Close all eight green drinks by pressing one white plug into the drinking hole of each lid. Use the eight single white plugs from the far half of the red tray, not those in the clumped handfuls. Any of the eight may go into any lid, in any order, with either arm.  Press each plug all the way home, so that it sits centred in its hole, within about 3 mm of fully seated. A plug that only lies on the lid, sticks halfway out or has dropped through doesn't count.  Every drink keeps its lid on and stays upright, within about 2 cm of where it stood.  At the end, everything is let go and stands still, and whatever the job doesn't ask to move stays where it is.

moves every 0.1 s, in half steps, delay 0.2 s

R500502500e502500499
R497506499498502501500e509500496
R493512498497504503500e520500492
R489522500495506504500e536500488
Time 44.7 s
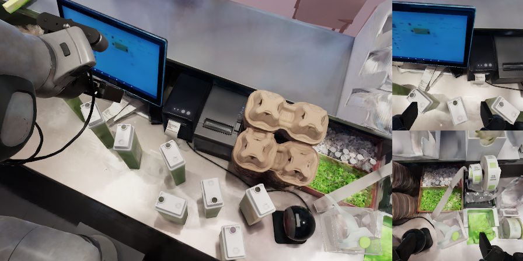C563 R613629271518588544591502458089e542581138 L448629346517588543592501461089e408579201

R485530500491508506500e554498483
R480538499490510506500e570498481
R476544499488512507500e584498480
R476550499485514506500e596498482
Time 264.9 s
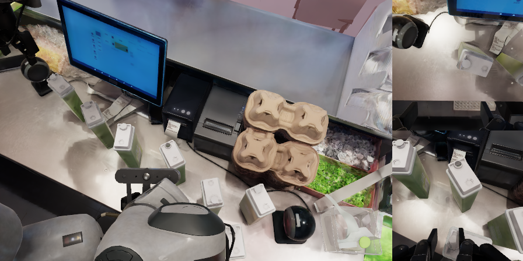C563 R475670297499588547600502499034e563553212 L377652386492598482591500459089e417557287

R514496486485498495466
R512506487490498495469
R512512487491498495478
R512518487491498495487
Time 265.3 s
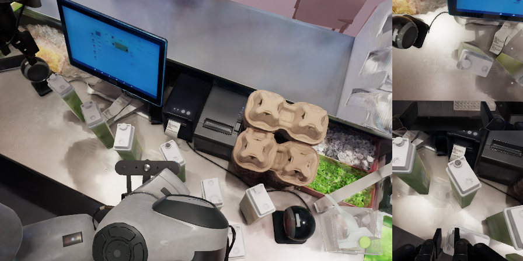C563 R476669297499590543600502499013e565553213 L377652386492598482591500459089e417557287

R512526487491498495500
R513532489491498495500
R511536489492498497500
R508536488492498497500
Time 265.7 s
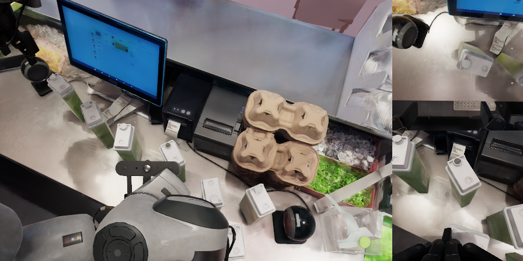C563 R476670296500591542600501499000e564553213 L377652386492598482591500459089e417557287

R508536488493498498500
R508532488495498498500
R508528488495498498500
R506522489
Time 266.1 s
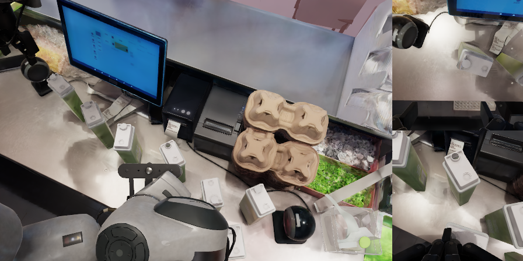C563 R477673296500591541600500499000e563553213 L377652386492598482591500459089e417557287

R507518491
R504508494
R501498497
R501488497496498500534
R500478496494498500534
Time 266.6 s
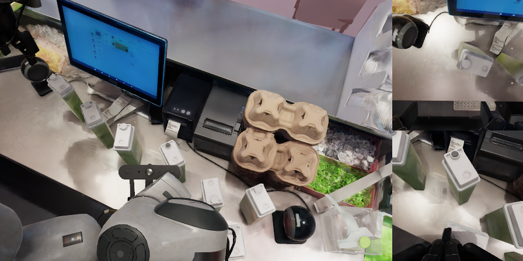C563 R477673296500591541600500499000e562553213 L377652386492598482591500459089e417557287

R504474494493498498531
R505470491493498498523
R510478487492498497514
R509484486492498497505
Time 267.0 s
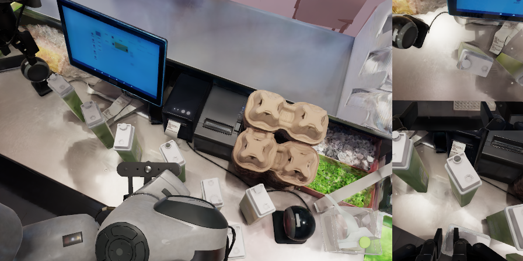C563 R476670297499591542600502499029e563553213 L377652386492598482591500459089e417557287

R511492485493498494500
R511496485493498494500
R509498486493498494500
R506498487494498496500
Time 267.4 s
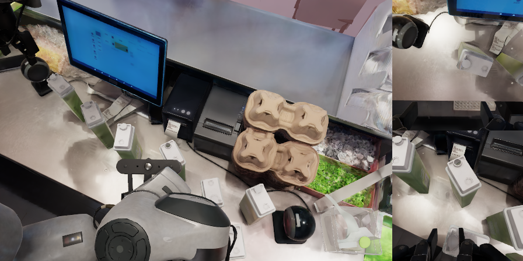C563 R476669297499591542600501499034e565553213 L377652386492598482591500459089e417557287

R503496492
R503498497
hold
hold
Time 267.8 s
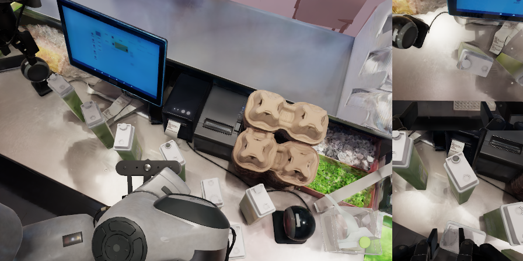C563 R477668295500592539600500500034e566553213 L377652386492598482591500459089e417557287

hold
hold
R509488501500504500500
R515474500
R546470497504514500500
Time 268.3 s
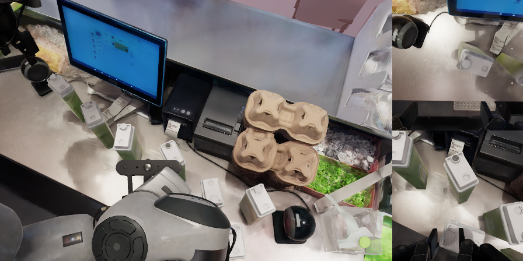C563 R477668295501592539600499500034e568554214 L377652386492598482591500459089e417557287

R573470495507520502500
R609476494510530503500
R635484488512536504500
R662488481513542506500
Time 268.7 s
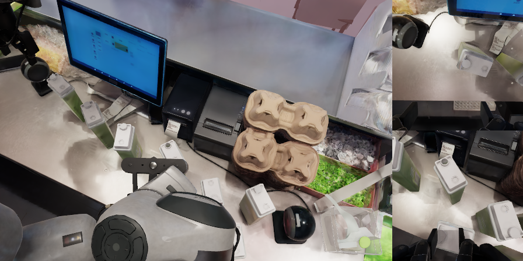C563 R485664295506591540600497492034e575554213 L377652386492598482591500459089e417557287

R675490476515546505500
R685490473517548504500
R688490471519550503500
R688492471519550503500
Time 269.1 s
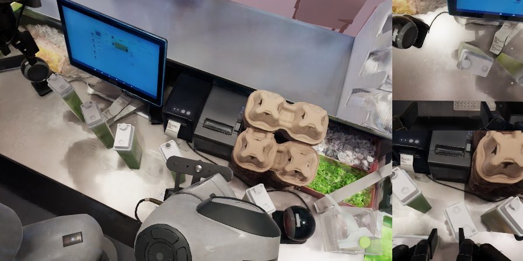C563 R510663294518589542595495470034e592558207 L377652386492598482591500459089e417557287

R687492472520550503500
R687492474520550501500
R685494474522550500500
R685496479521548498500
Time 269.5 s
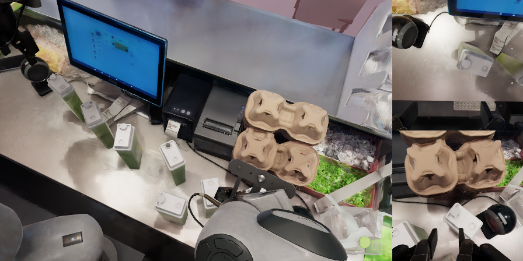C563 R539661291531586540584495446034e608565195 L377652386492598482591500459089e417557287

R683500484520546496500
R680510498519538495500
R677522512517530495500
R660542536516516496500
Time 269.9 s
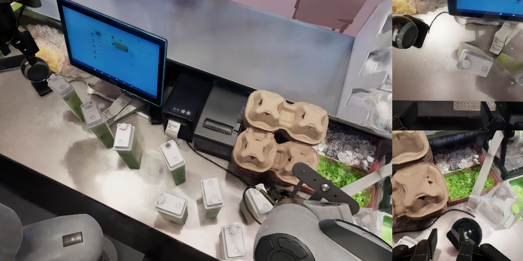C563 R567660289543582537569496428034e616573180 L377652386492598482591500459089e417557287

R643558553512502497500
R615574580513488499500
R596584596510480498500
R582588612510478494500
